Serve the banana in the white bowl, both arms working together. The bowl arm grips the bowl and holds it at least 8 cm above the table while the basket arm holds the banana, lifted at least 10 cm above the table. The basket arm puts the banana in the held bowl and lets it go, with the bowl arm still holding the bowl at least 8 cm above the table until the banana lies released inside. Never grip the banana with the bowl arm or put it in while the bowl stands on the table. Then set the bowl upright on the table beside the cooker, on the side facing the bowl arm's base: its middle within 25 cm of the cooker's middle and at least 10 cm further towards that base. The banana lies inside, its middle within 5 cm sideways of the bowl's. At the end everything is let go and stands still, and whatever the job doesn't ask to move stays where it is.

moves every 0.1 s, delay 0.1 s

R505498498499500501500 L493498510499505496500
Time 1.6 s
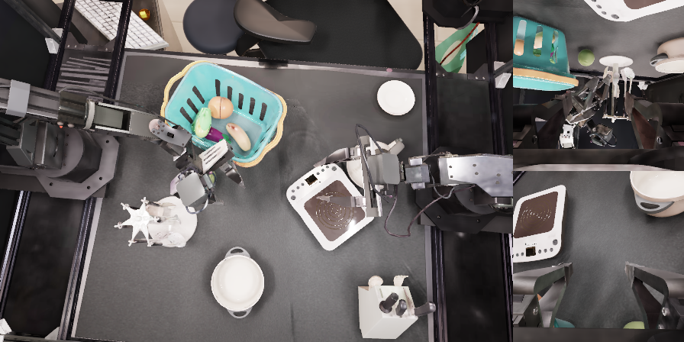C579 R488670271561565455575469558057 L527650275413549497507505400057

R510496495499500502500 L486496519497510491500
R517491492498500502500 L478492527495514489500
R520488489498501502500 L475490531494515488500
R521488486498502503500 L474490534494516488500
R521488485498502503500 L474488534493516488500
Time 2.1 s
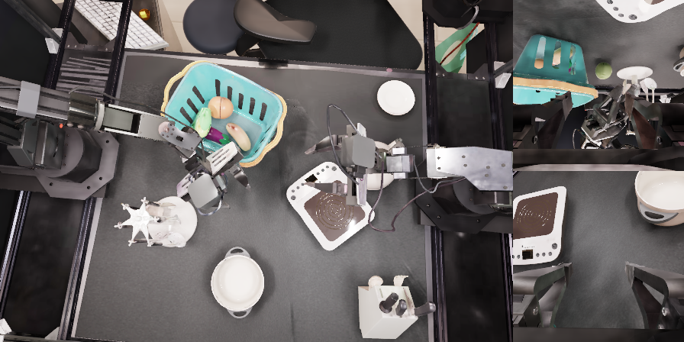C579 R493669268557568454576477560057 L519651285424565508489499401057

R520490483498502503500 L474489534493516488500
R519489482497501503500 L474489534492516489500
R517490480497501504500 L473490533492515489500
R516491478497502504500 L473490533491515489500
R514493477497502504500 L474491532490514489500
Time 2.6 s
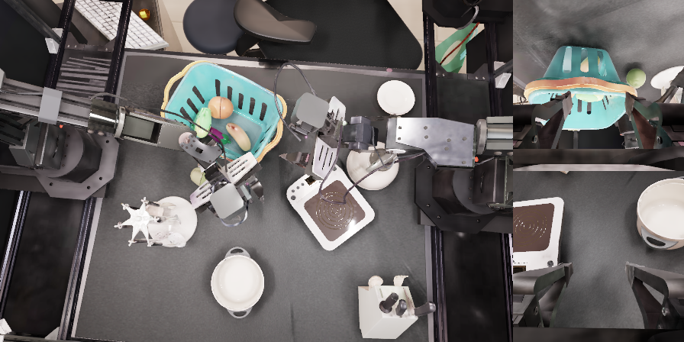C579 R498667261550570450578488561057 L509652299444581514465492407057

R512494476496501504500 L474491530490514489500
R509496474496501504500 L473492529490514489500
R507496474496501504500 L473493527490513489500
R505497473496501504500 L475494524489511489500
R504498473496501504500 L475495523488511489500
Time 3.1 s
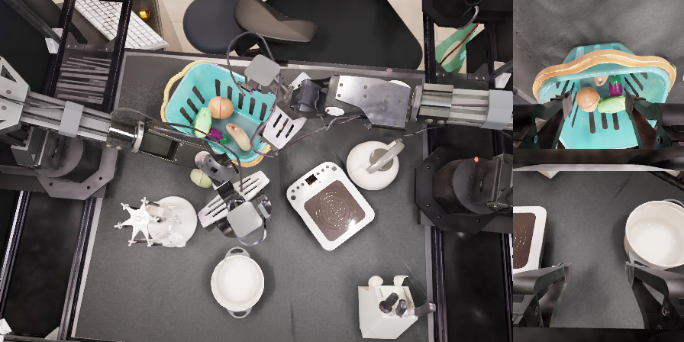C579 R500669250542572445579501561057 L499655311465593509445487417057

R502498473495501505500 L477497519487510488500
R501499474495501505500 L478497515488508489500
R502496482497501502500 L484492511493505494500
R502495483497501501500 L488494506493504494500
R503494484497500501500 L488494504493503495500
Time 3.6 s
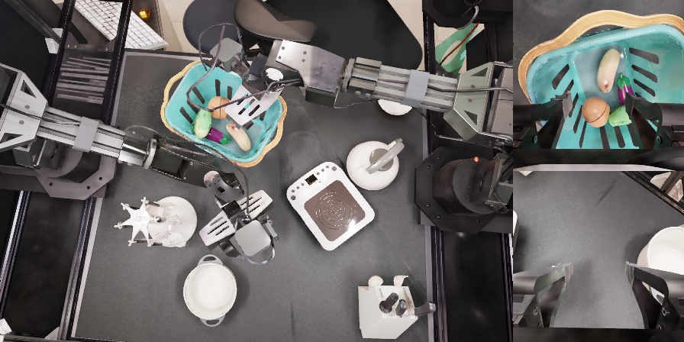C579 R498671241535572441579512561057 L492661316485599495434486426057

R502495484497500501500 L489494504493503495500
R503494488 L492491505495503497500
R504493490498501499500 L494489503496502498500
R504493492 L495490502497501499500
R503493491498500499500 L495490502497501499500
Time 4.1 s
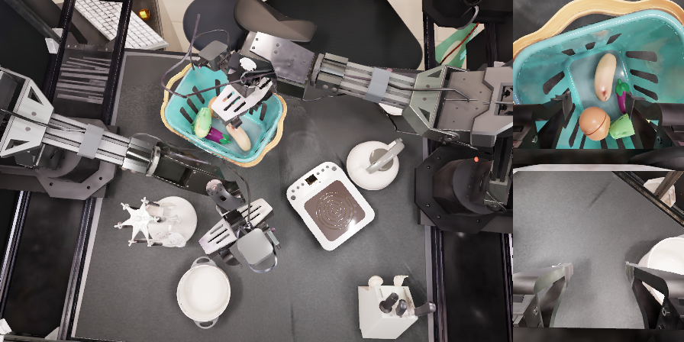C579 R497672237532572439578516560057 L489665315495599486430487430057

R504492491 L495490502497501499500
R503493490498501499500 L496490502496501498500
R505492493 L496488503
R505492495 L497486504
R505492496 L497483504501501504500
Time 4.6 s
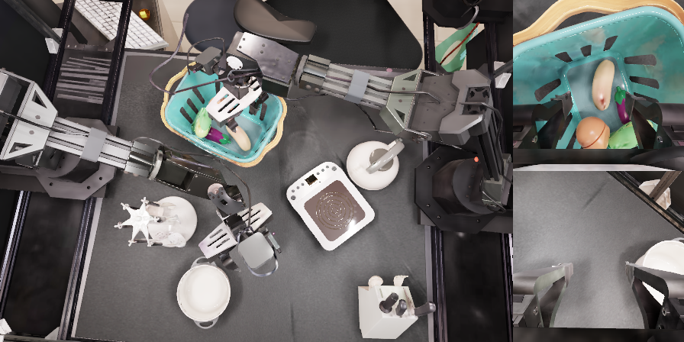C579 R496673235530572438578519560057 L489668314502598480429487431057

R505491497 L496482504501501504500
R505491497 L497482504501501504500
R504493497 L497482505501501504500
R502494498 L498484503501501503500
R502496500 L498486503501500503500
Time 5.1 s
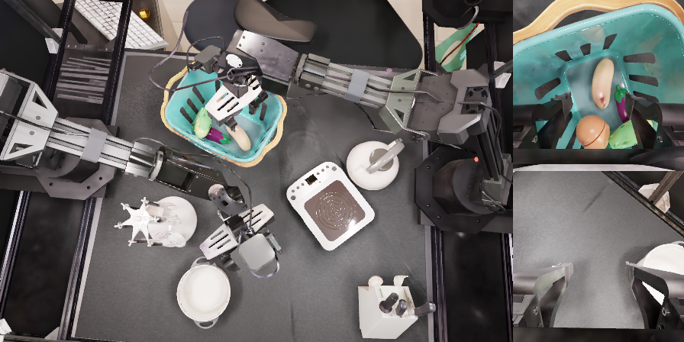C579 R497672234531571437578519560057 L488667315501598480428487431057

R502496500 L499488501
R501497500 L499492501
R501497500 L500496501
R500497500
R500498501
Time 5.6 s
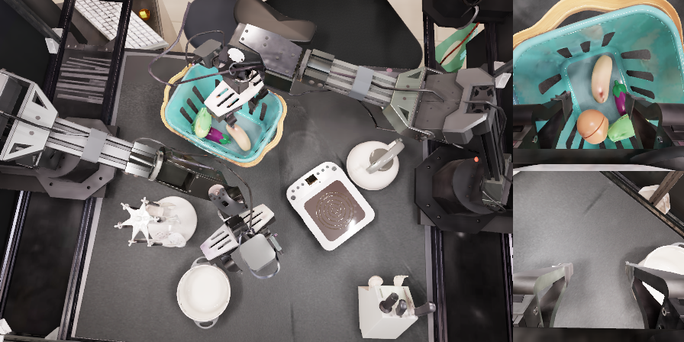C579 R497671234532571437578518560057 L488664315499598481429486431057

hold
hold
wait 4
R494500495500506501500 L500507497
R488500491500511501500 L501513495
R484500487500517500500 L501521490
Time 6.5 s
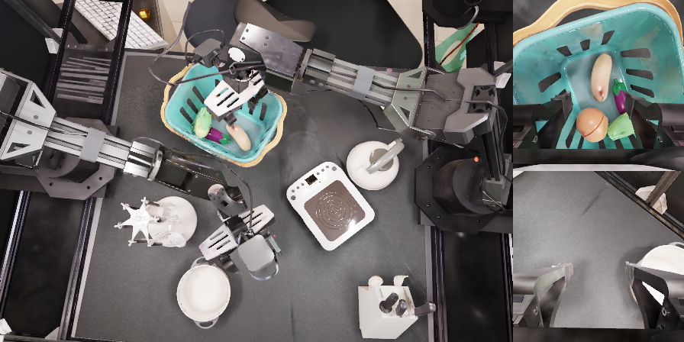C579 R496670233528571435582518555057 L488665316498598481429485431057

R480502484500520501500 L501526487
R478504483501521502500 L500530486
R477506483501521502500 L500531485
R478509482501521502500 L499531485
R478513481500521502500 L499532487
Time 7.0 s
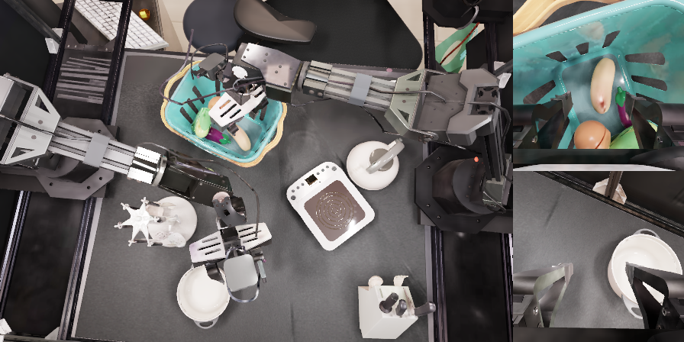C579 R488668226508570430595516527057 L488675313497598482428485432057

R484523482500515502500 L500530488
R490529484501508502500 L501531488
R494529487501503503500 L502531489499499497500
R497521491 L502526489499499496500
R498520493 L502523490499499497500
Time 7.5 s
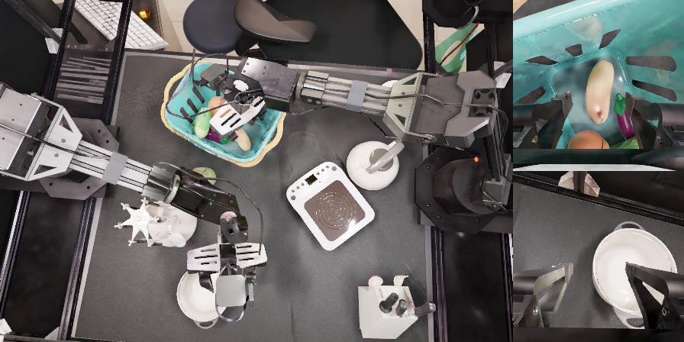C579 R483676220497571429598517513057 L487680313495598483429484432057

R499518494 L503526489498499496500
R498518494 L503526488498499496500
R498516495 L505528487498499495500
R498516496 L505529487498499495500
R498515496 L505528487497499495500
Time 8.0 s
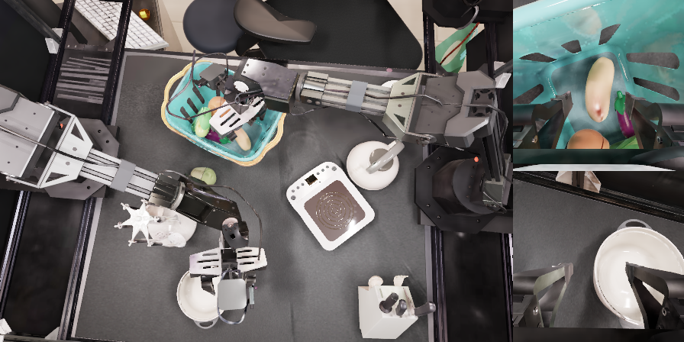C579 R483680218497571429598517513057 L487684312495598483429485432057

R497515495 L503521490498499497500
R496515496 L504519493498500497500
R497512497 L504517492499499496500
R497510499 L504516493499499496500
R497509500 L504515493499499497500
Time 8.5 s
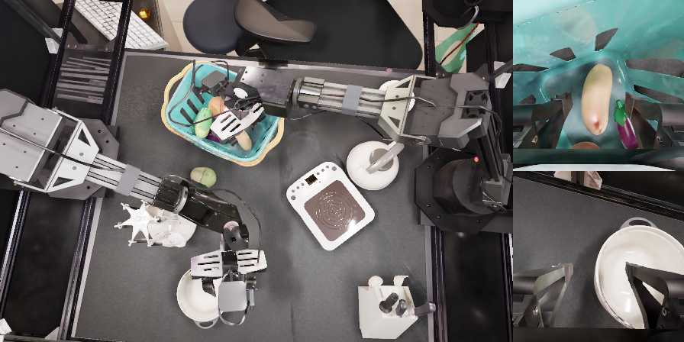C579 R483683217498571429598517513057 L487686311495598482428484432057

R498507500 L503514493499499497500
R497508500 L504514493499499497500
R497507500 L503511493499499497500
R497506500 L502506495
R498503500 L501503498
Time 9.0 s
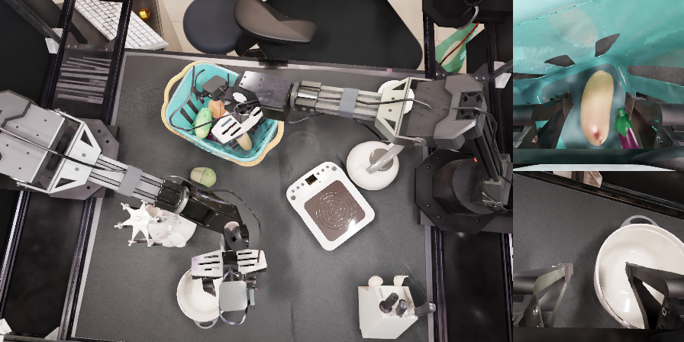C579 R483684217497571429597518514057 L487689309498598481429486431057

R498502499
R498502500
hold
hold
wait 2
R500500500500500500460 L500500501500500500460
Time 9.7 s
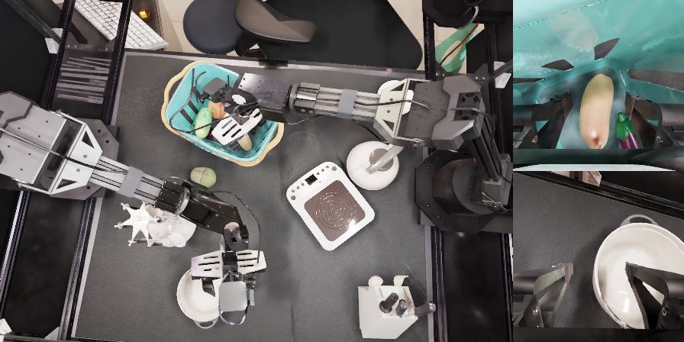C579 R483684216497571430597518514057 L488689309499598481429486431057

R500500500500501500460 L500501501500500500460
R500500501500500500460 L499500501500500501460
R501500501500500500477 L499500501500500501470
R501492501500500500493 L500486503500500501471
R500484500500501499495 L501471505500500500471
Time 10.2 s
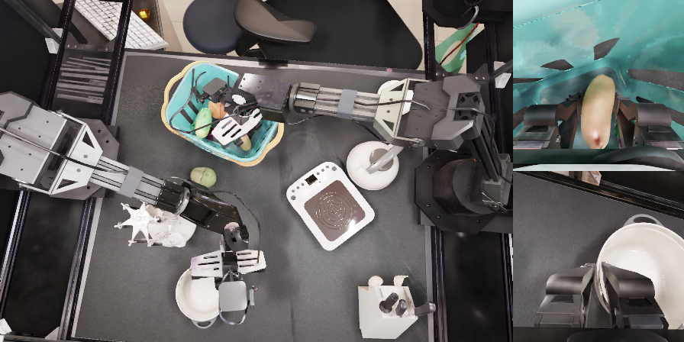C579 R482685217496571430597519513006 L488690309499598481429486431030

R501473500500499499495 L500456506
R504463500499497498495 L498444508502501503490
R506454500499493497495 L498435510505503505490
R508451501499491497495 L498432510507505505490
R507450502499490497495 L497430507509505506490
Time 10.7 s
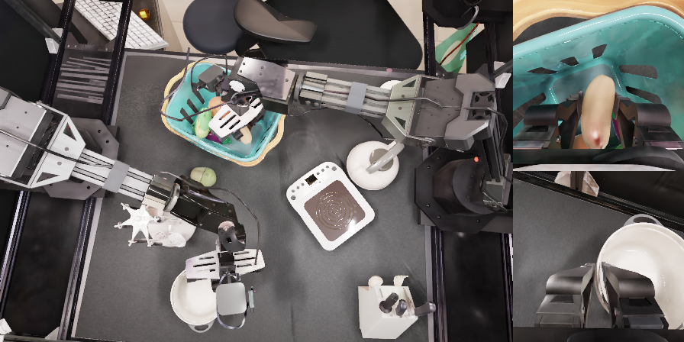C579 R482673217500571430596520520006 L488672311499599484427488433030

R506453502500489498495 L497429504510505506490
R505457502500490498495 L497433501509504506490
R505461502500492497495 L497439500508504505490
R504473500499496497495 L498459499505502504490
R503482498499498497495 L499474500503501504490
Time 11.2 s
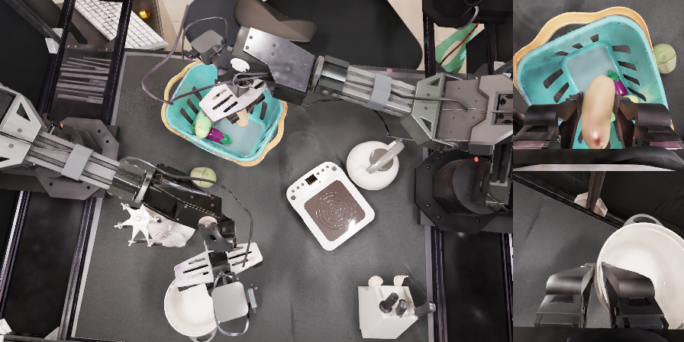C579 R484660219509572431592520533006 L487649312494600495423492436029

R503487497 L500485500502500503490
R504488498 L500487500502500502490
R503488497 L500489500
R503488497 L499489499
R503491498 L499491499
